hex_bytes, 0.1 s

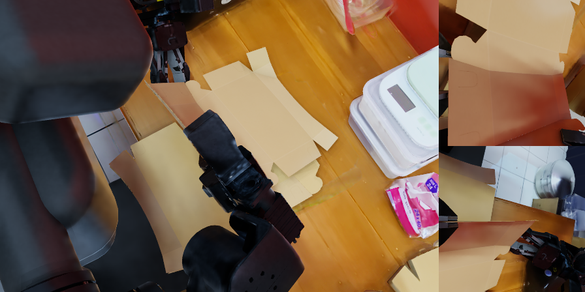R -14 782 258, -36 74 57, 78 -9 62, 2. L -89 895 438, 20 56 -81, -63 -56 -54, 39. Camera 966, 0 94 34, 100 0 0

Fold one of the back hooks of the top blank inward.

800800800800800800FFF8528107CC800800800A02
